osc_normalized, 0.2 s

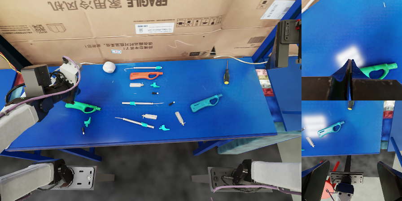R 274 -350 320, 48 0 -88, 0 -100 0, 87. L 322 302 75, 69 -25 -68, -45 -88 -13, 1. Camera 0 -5 702, 41 2 -91, 1 -100 -1

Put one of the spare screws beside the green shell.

[0.000, 0.000, 0.000, 0.000, 0.000, 0.000, -1.00, -0.080, 0.067, -0.001, 0.024, -0.014, 0.009, 1.00]
